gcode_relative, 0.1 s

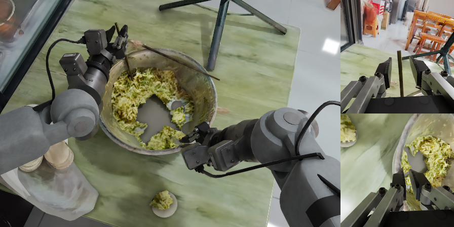R 448 -102 140, 10 59 -80, 49 67 55, 14. L 640 176 197, 94 23 -24, 30 -92 27, 29. Camera 166 -211 864, 41 21 -89, 45 -89 0

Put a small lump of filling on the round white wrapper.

T1 G91 G1 X-0.6 Y-8.2 Z10.4 A0.0 B0.0 C0.0 S14.0
T2 G91 G1 X-10.7 Y-4.1 Z3.3 A-0.2 B0.0 C0.1 S30.2
